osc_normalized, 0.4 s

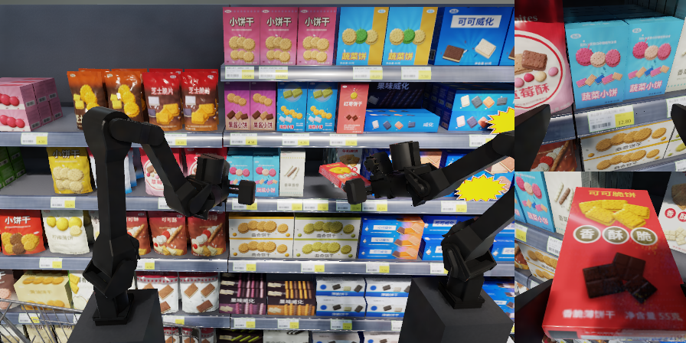R 308 -226 116, 84 39 -39, 42 -91 0, 75. L 354 133 109, 93 -29 -24, -30 -95 -1, 86. Camera -554 105 538, 92 -5 -39, -6 -100 0

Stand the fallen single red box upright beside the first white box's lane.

[-0.047, -0.008, -0.001, -0.002, -0.007, 0.035, -0.63, 0.000, 0.000, 0.000, 0.000, 0.000, 0.000, -1.00]
